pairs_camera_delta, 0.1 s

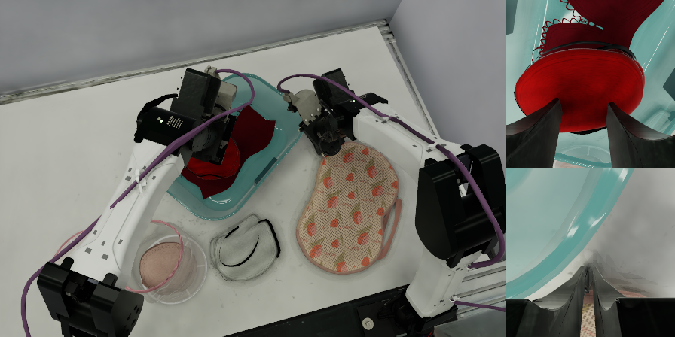R 169 -48 837, -20 12 97, 73 -64 23, 9. L -95 -40 722, 14 -8 99, 94 33 -11, 44. Camera 792, 0 -33 -94

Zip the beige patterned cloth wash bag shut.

R: position x=+0 y=+0 z=+0 grip=-9 | L: position x=+8 y=-2 z=+48 rotation rx=+0.6 ry=+0.3 rz=-0.6 grip=-44
